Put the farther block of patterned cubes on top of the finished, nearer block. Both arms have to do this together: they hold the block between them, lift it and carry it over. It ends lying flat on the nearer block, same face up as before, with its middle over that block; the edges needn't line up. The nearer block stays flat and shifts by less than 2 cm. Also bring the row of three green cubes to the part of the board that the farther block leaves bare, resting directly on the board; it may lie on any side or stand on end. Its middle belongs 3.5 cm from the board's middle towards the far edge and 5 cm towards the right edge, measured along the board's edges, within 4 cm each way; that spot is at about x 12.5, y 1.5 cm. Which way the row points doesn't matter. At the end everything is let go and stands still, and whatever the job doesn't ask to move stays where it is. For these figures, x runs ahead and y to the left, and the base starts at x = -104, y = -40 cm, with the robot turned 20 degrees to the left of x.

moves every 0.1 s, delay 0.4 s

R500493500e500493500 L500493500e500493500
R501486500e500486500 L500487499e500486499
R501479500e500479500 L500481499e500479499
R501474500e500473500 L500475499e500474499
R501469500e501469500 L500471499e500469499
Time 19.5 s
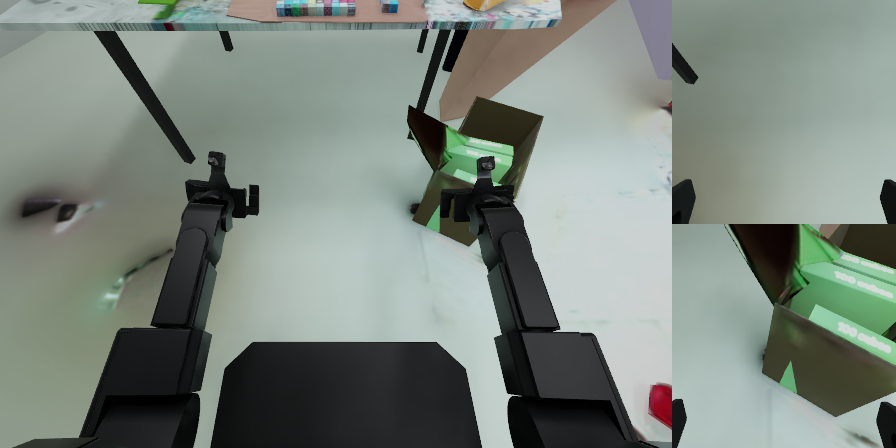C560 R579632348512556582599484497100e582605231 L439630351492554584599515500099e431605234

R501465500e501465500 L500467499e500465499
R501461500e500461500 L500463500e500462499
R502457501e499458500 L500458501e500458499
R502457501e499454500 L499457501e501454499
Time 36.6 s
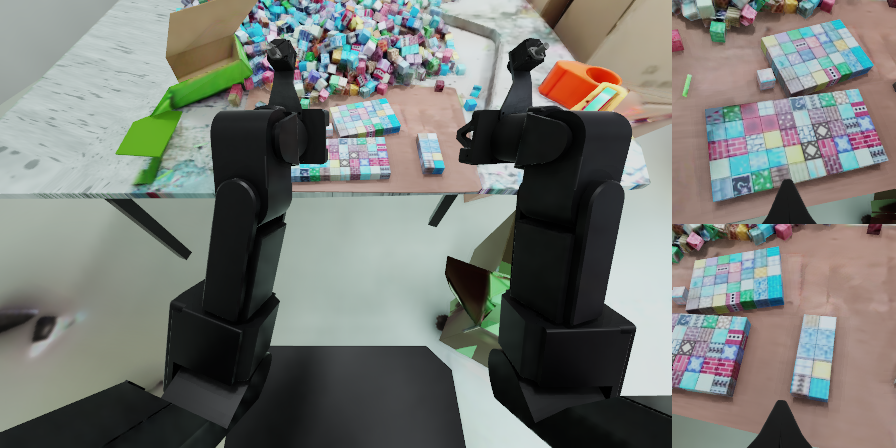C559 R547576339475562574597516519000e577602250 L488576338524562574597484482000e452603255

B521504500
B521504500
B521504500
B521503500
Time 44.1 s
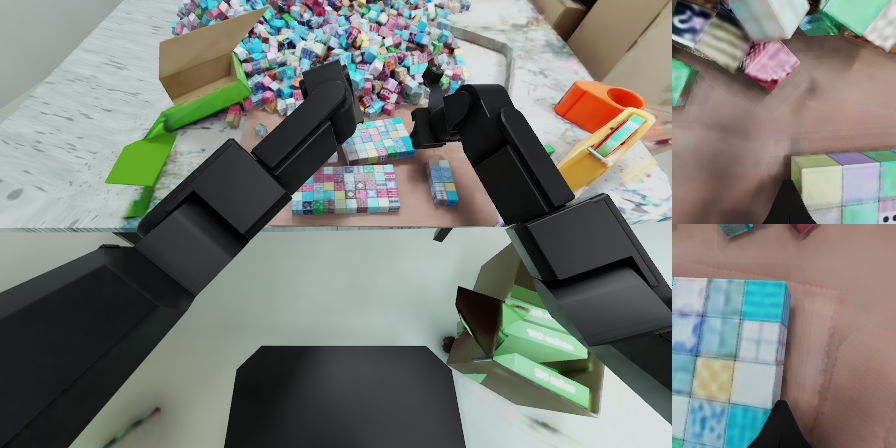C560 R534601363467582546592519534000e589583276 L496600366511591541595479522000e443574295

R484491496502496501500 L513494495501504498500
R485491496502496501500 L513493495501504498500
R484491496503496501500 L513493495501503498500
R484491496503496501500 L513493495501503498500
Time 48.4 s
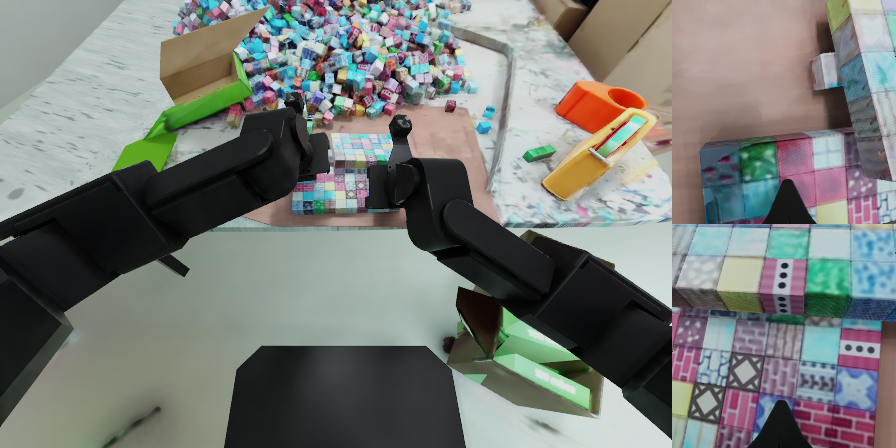C560 R514604328474581553597520517000e588587271 L485603338522590538597477497000e412568289

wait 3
R505498501 L501498502
R510496502499500501500 L501498504500500501500
R522493505497500501500 L503495508500500502500
R536491509496500501500e533479499 L504493512
R543489514496500500500e538474500 L505491518501499503500
R544485517497501499500 L507492518500499503500
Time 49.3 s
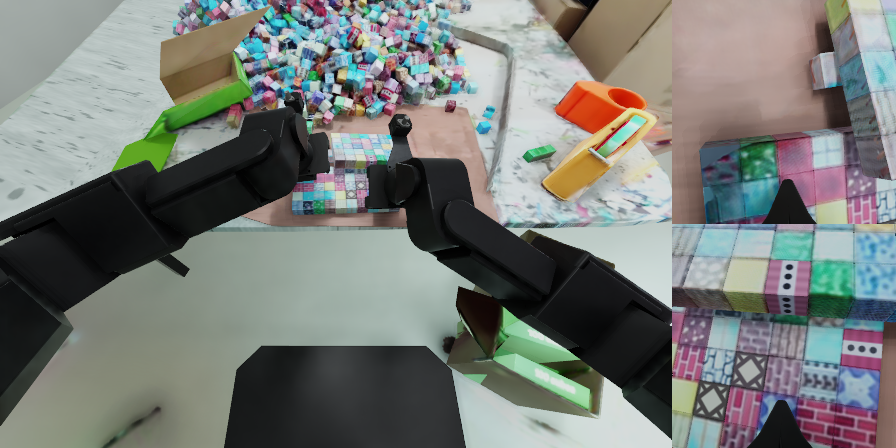C560 R514603328472581552596522518000e591586271 L486603338522590538597477497000e412567289

R529489512497501501500 L509494514
R522495517497501501500 L507495514500499503500
R521500524495500501500 L507496516499499503500e513484515
R522504537495502500500e508480515 L509494519501500503500
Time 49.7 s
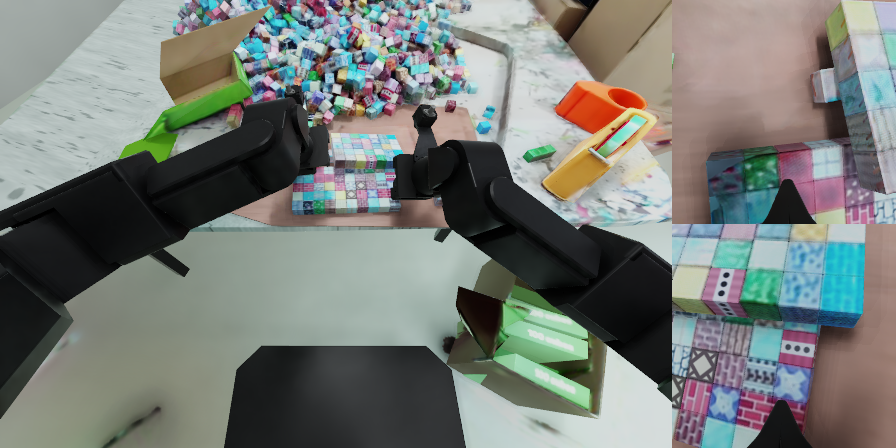C560 R527600331469584545595525519000e599581270 L486601341520591537598480498000e413565292

R519508538495503500500e504480518 L506493519502499504500
R515509532496503498500 L505497514501499503500
R509512522494502499500 L506497513
R504510518495501500500 L505496512501499502500
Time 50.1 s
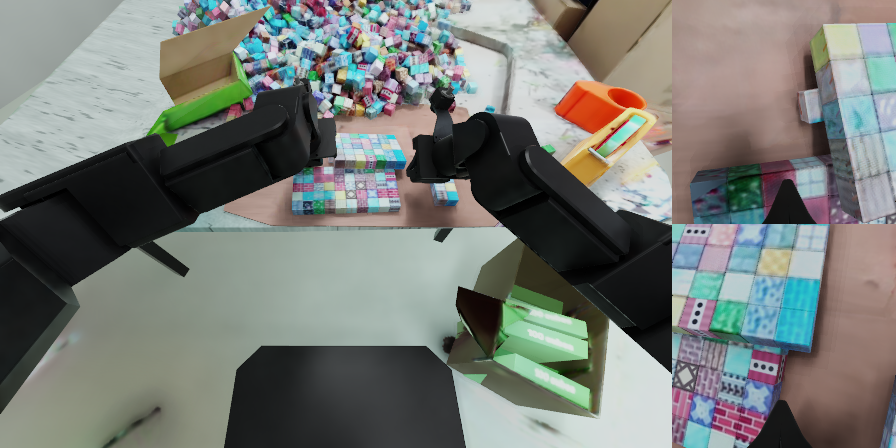C560 R530598338464584540593530521000e603576272 L488600345518592536598482498000e416562295

R500506518497501501500 L504496511
R496505514497500502500 L505495510
R497504511497500502500e496492510 L504496508
R499503510e499491509 L504496508e507489508
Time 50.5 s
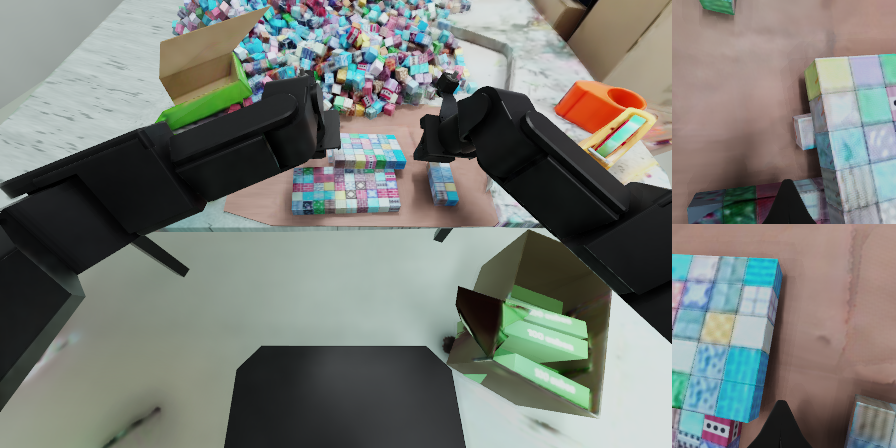C560 R535600348467587537594528518000e604572277 L488600348515592536599484499000e418560298

R502502509 L505496508501500502500e507488509
R503504508 L503494509502500503500
R502505508497501500500 L503495509
R500504508497501500500 L504497507
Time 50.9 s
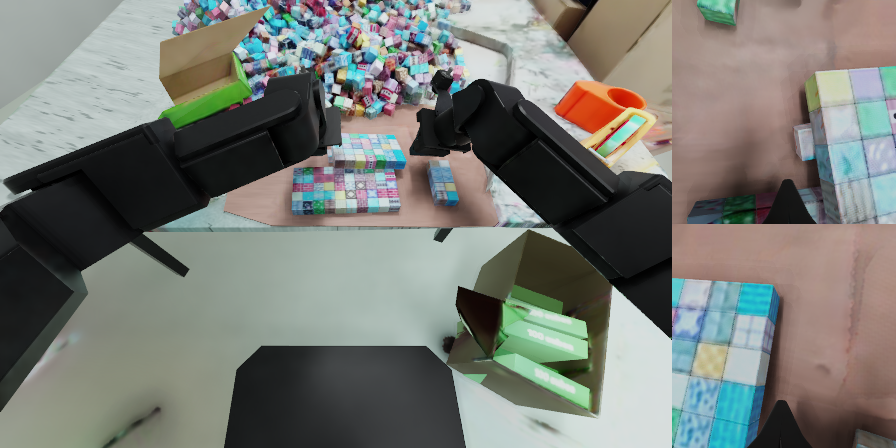C560 R533601352464586535593531519000e602570279 L489600349516592535599484499000e419559299

R498502506 L504496507
R496502502 L504496507
R497502501 L504495506
R497501501 L504495506
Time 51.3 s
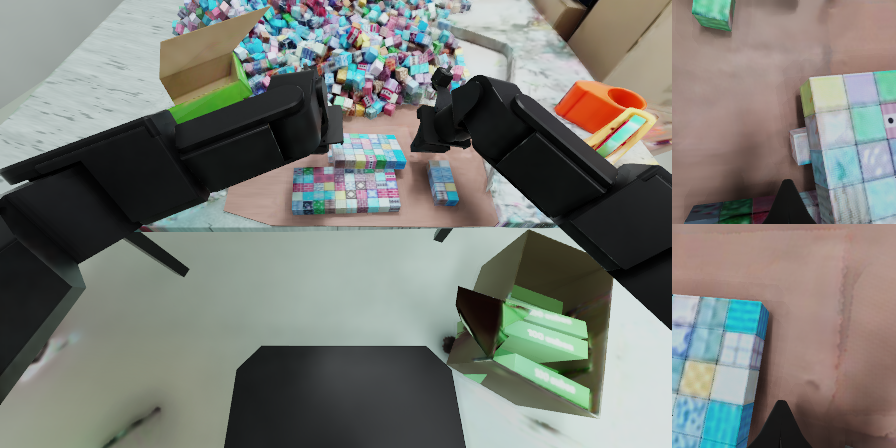C560 R535602355466587535594530517000e602569281 L489600350514592536599485499000e420557300

R497500501 L503496505
L500499503
hold
hold
